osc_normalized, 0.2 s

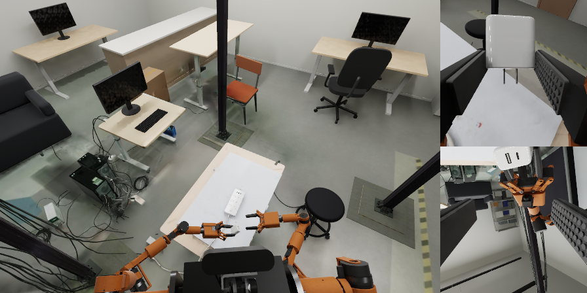R 421 -136 252, 9 95 -30, -97 15 17, 71. L 410 -56 166, 7 -92 -38, -98 -13 14, 47. Camera -81 43 1457, 68 -4 -73, -7 -100 -1

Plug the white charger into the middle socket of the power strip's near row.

[0.000, 0.000, 0.000, 0.000, 0.000, 0.000, -0.96, 0.006, -0.024, 0.073, -0.129, -0.079, -0.053, 0.90]
